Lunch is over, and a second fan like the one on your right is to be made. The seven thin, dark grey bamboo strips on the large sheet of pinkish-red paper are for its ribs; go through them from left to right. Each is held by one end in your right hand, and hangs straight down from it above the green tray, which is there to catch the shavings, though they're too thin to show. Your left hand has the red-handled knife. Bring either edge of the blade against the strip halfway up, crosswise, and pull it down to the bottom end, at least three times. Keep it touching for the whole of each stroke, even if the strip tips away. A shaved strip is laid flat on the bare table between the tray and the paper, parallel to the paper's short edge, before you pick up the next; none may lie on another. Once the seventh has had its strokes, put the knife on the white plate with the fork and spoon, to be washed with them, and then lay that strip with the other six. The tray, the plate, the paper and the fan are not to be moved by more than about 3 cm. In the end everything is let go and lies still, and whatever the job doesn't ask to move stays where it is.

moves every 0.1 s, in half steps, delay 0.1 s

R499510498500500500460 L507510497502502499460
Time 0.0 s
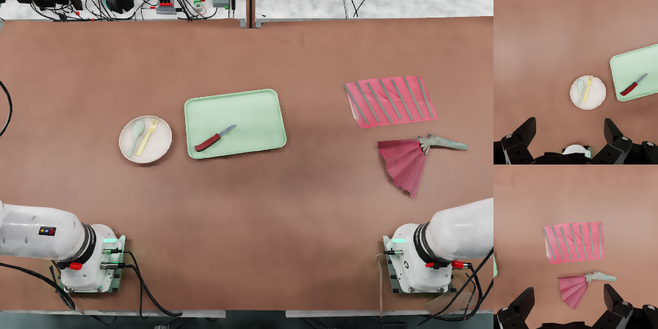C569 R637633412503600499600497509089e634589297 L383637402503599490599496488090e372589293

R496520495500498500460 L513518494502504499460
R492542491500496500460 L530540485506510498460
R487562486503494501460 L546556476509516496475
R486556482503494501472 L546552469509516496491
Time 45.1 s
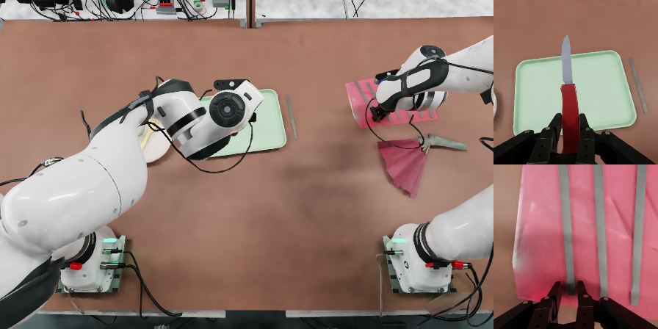C569 R625757395498600499595502532025e629601321 L487704364499589546600500502027e412599256

R501502502
hold
R500500496
R500498496
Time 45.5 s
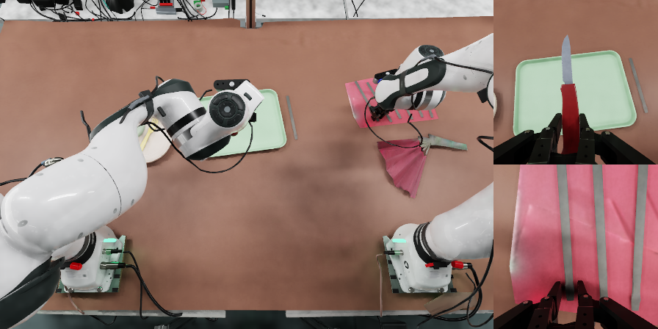C569 R625757396498600500595502532025e628602323 L487704364499589546600500502027e412599256

R500498496
R500498496
R500498496
R500498496
R500498496
R500498496
R500498496
R500498496
R500498496
R500498496
R500500496
R500498496
R500500496498500501475
R500500496498500501475
R500500496498500501476
R498502494498500501488
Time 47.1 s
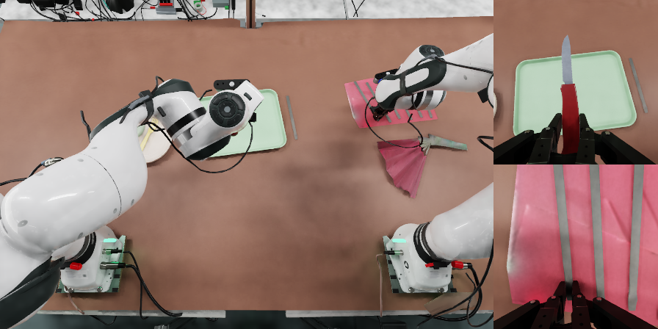C569 R625757396498600500595502532012e629602323 L487704364499589546600500502027e412599256

R498502494498500501488
R498500494498500501488
R498482494
R496462495
R489428494488508507490
R482396499480516513490
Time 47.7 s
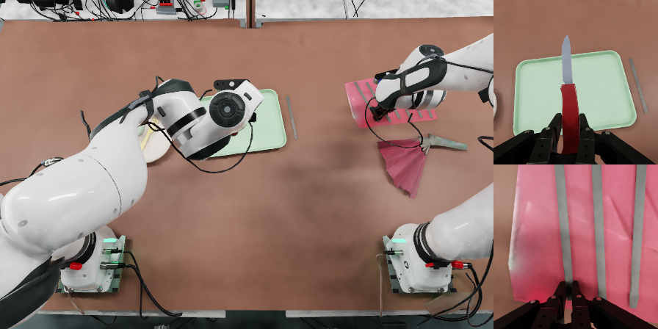C569 R624757395497600497595503532012e629601322 L487704364499589546600500502027e412599256

R468372507474526520490
R460362518473530523490
R449368518471532524490
R442382517470534522490
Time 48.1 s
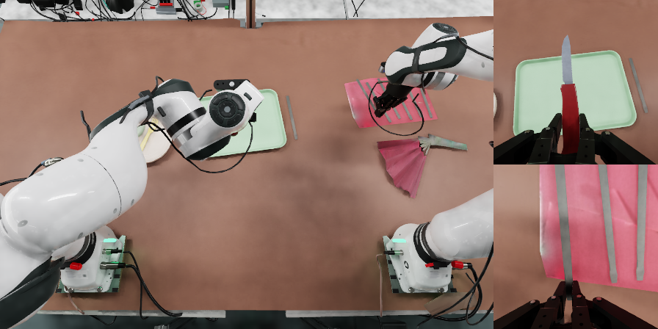C569 R619741392486597483596518521012e630597315 L487704364499589546600500502027e412599256

R432398514468536521490
R426408515467536519490
R419416515464536518490
R418422516464536518490
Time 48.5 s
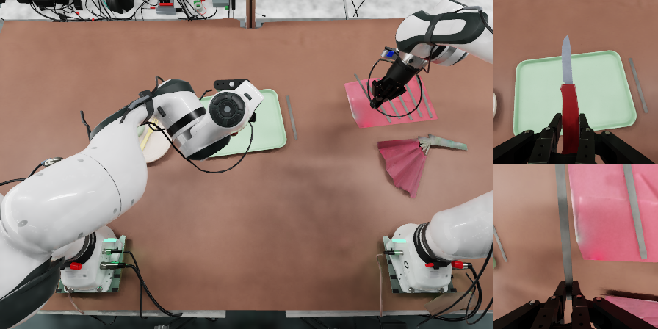C569 R607726390469590469594533502012e631595313 L487704364499589546600500502027e412599256

R419434520464534518490
R422446521465532515490
R443466525472526510490
R441472524472526510490
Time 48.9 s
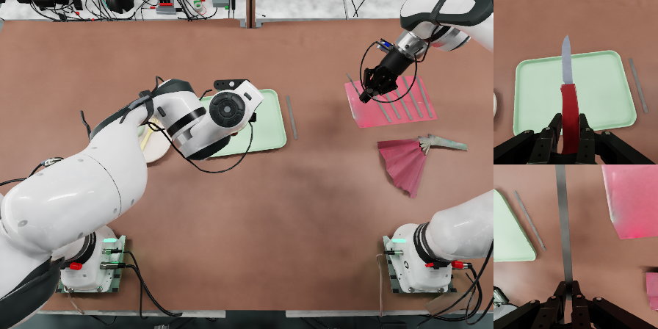C569 R594714389454579460589543483012e631596314 L487704364499589546600500502027e412599256

R435470522470528511490
R444474522473526508490
R440472522471526508490
R434470520470526511490
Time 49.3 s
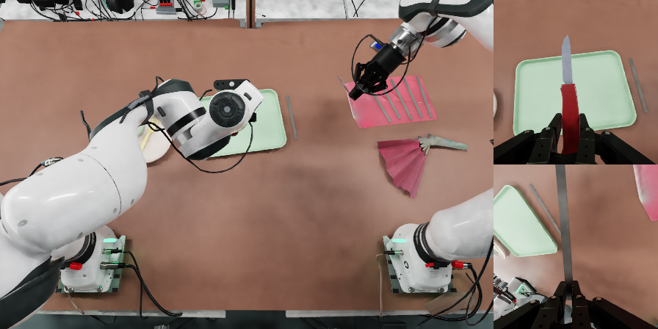C569 R583709388443570456582547468012e631598317 L487704364499589545600500502027e412599256

R443476518473524508490
R438478518471524508490
R431476517467526510490
R440480517471522508490
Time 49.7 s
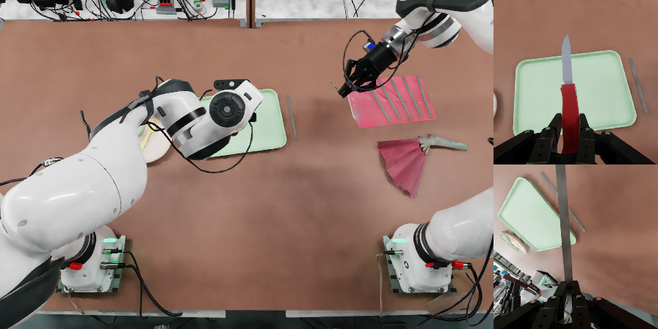C569 R572705388433559455574549453012e630599319 L487704364499589545600500502027e412599256

R437482516469522509490
R431482517467524510490
R440486517471522508490
R434488514469522509490
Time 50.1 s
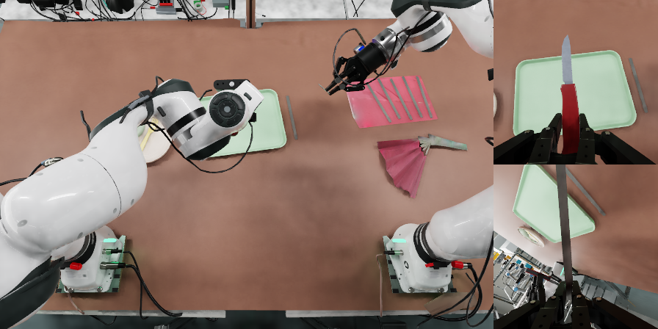C569 R561700387423546455564548440011e630600321 L487704364499589545600500502027e412599256

R429486511465524511490
R439490509469522509490
R434492505467522510490
R427494503465524511490
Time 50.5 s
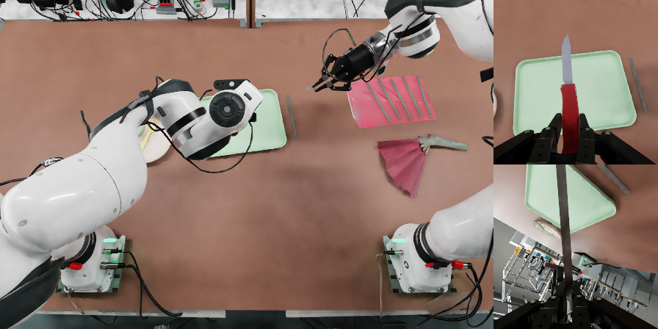C569 R549697388415533458553545428011e629602323 L487704364499589545600500502027e412599256

R436496504470520506490
R429500503468520507490
R423502503466522508490
R431506506469520505490
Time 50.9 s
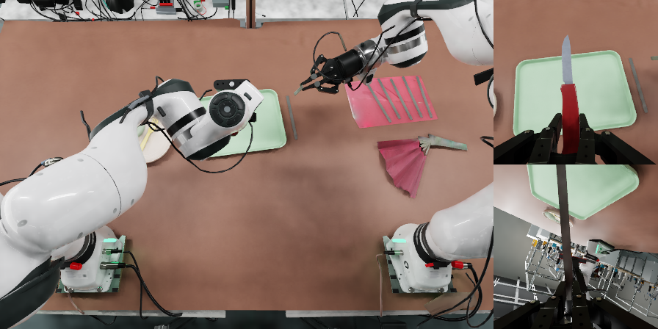C569 R539693387409519463541539418011e628603324 L487704364499589545600500502027e412599256

R425512502467522505490
R418512503466522506490
R430512504469520505490
R424514500467520505490
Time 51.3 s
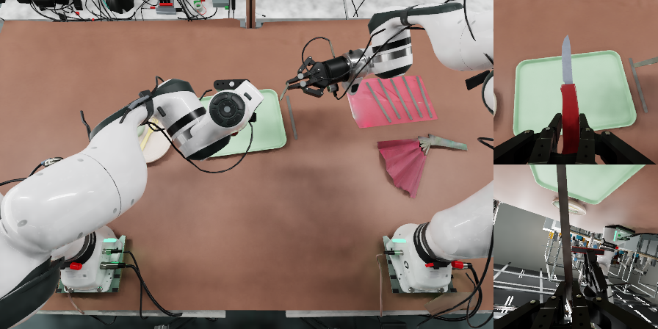C569 R527691386404506472529531409011e626604325 L487704364499589545600500502027e412599256

R418512503466522508490
R427514503469518505490
R426518501469516505490
R431518502471516504490
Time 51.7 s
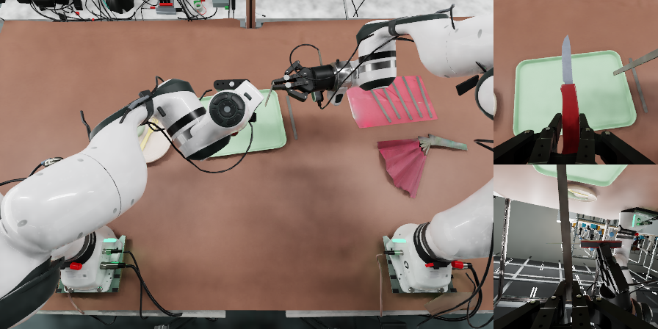C569 R516690385402495482517521404011e623605326 L487704364499589545600500502027e412599256

R436516504472514506490
R446518502475512502490
R453520503478510501490
R461520506480508500490
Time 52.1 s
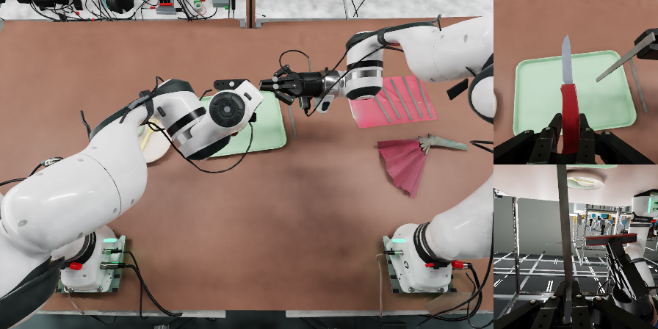C569 R507689385401488490508512401011e620607327 L487704364499589545600500502027e412599256

R467520504482506499490
R471520504484504498490
R473520503486504497490
R473520503486504497490
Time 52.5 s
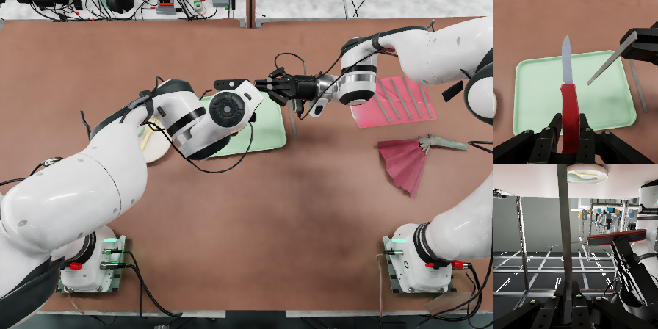C569 R503689385401484495504507400011e619608328 L487704364499589545600500502027e412599256

R470520502486504497490
R474522500488502497490
R478522501489500496490
R486522502491500495490
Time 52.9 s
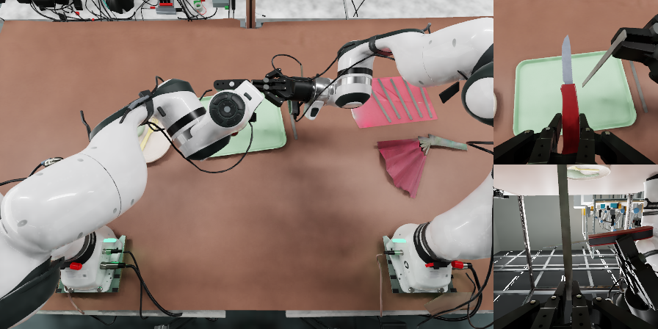C569 R500689385402482498502503400011e618608328 L487704364499589545600500502027e412599256

R489520505493500494490
R489520505493498494490
R490520502493498494490
R490516502493498494490
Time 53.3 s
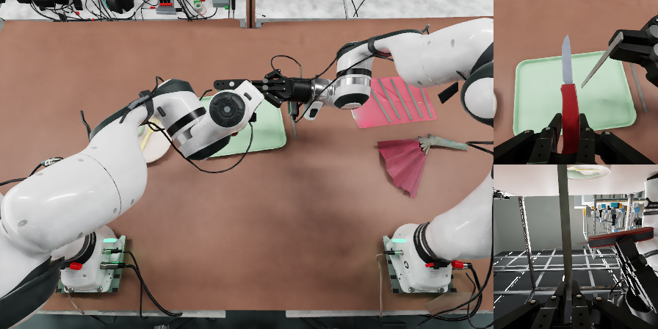C569 R500689385402483499501502400011e618609329 L487704364499589545600500502027e412599256

R491512504497498497490
R493506505
R496502506
R500500504
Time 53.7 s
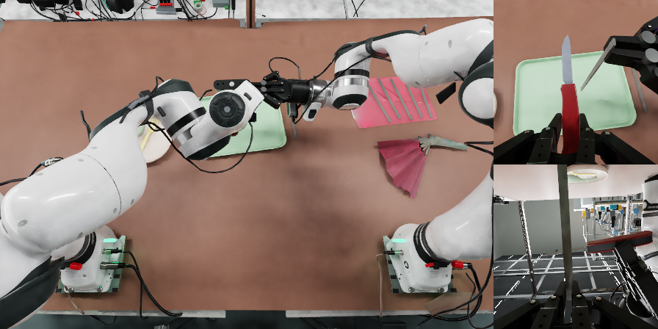C569 R498691385401484498502500400011e617609329 L487704364499589545600500502027e412599256

hold
hold
hold
hold
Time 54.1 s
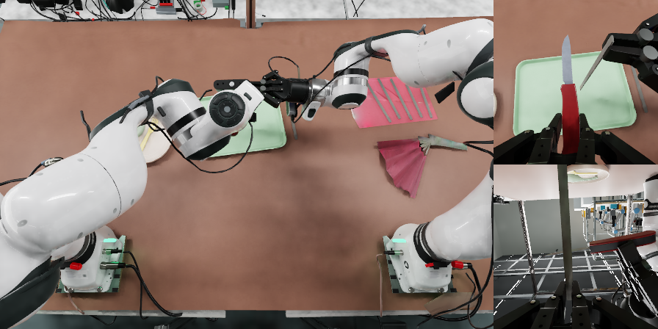C569 R498691386401484499501500400011e617610329 L487704364499589545600500502027e412599256

hold
R500500496
R500500496
R500498496
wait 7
L524510496
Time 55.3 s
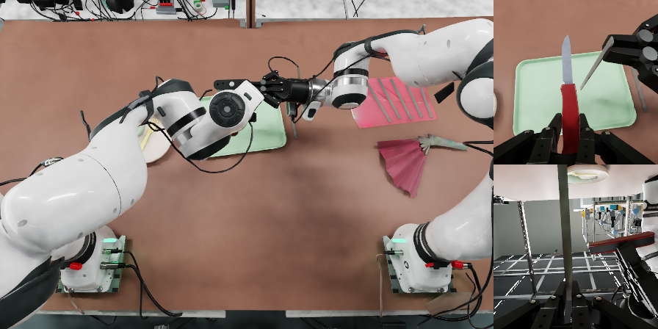C569 R498691385401484498502500400011e617610329 L487704364499589545600500502027e412599256

L549520492
L561530495
L561536504
L543546514
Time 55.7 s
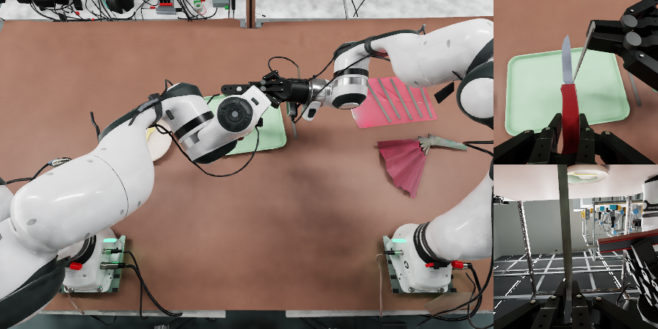C569 R498691385401484498502500400011e617610329 L493707361501590544600499499027e414600257

L527556521505494502490
L517568523508494503490
R498496496 L512576523508496503490
R498496496 L510580522510498502490
